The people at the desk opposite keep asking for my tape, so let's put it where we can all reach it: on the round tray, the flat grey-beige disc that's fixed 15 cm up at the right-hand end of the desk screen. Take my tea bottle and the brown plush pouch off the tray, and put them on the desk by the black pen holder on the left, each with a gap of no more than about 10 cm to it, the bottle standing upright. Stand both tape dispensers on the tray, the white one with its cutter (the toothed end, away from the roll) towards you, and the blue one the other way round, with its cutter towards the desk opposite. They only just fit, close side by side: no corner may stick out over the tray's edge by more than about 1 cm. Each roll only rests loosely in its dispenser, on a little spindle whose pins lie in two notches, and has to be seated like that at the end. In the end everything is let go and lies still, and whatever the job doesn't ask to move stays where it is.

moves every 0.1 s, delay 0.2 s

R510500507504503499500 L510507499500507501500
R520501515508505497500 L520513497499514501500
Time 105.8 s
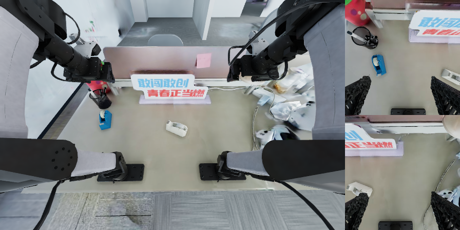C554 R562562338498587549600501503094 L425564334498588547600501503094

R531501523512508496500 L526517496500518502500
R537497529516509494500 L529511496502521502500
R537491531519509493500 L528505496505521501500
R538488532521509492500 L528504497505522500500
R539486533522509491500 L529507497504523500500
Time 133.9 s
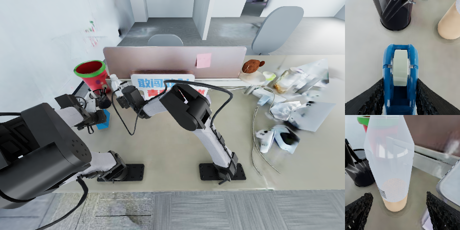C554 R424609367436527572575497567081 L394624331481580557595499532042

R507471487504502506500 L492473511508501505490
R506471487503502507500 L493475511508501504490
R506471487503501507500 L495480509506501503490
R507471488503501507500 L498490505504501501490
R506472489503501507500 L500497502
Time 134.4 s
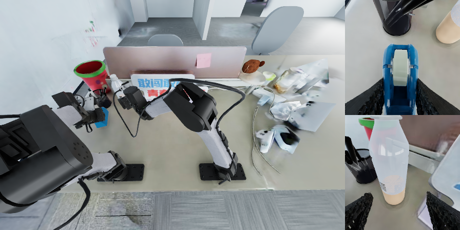C554 R428608364437527573575497566081 L393620333479578559595501532042

R503473490503501507500
R501474492504501507500
R500476492504501506500
R500477492503501506500
R500477492503501506500
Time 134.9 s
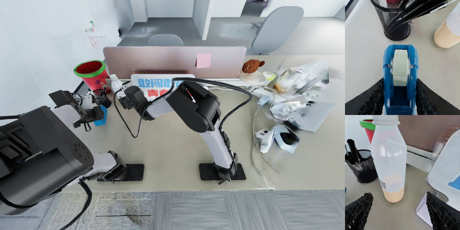C554 R429606363437527573575497566081 L393618334480576561595500532042

R500478494503501506500
R500484497502501505500
R501493500
R501502500
R501505500
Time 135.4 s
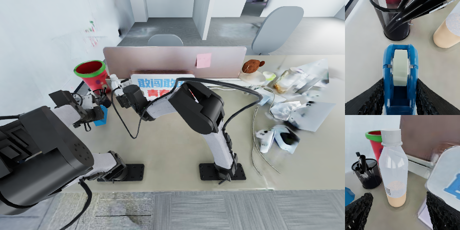C554 R429600361436521574576500565081 L393618334480576561595500531042

R500505500
R500503500
R500503500
R500503500
R500503500
R500503500
R500503500
R500503500
R500503500
R500503500
R500503500
R500503500
R500503500
R500503500
R500503500
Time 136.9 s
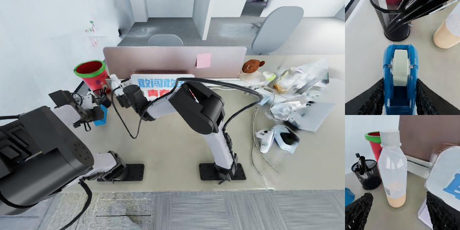C554 R429600361437521575576500565081 L392618334479576562595500531042

R513496496499501498500
R526489493498503498500
R535481491498505498500
R538467492499506500507 L507501498500505500490
R539464492499507501507 L514500497500509500490
R542470493498508499500 L520499496500513500490
R545478495496509498500 L525499496500516499490
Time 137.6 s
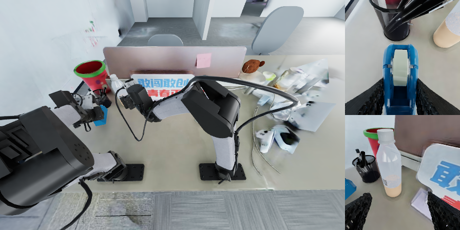C554 R440594356439524575578500563087 L393618333480576562596501529042

R547482496496509497500 L530501494498519498490
R548484496495509497500 L534505491496520496490
R548485496495510497505 L537507489496521496490
R549486496495510498505 L539507489496522495490
R549488497495510498500 L540506490496522495490
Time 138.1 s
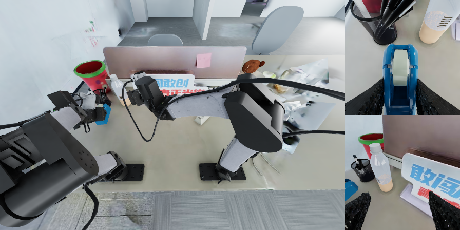C554 R456584352445528579582501557090 L399615333490573567599505510042

R551492498495511499500 L541506490495523495490
R552494500495511499500 L542506490495523495490
R552496500495511500500 L543505491496523494490
R552496501495512501500 L544503492496523494490
R551497502495512502500 L543502493496523494490
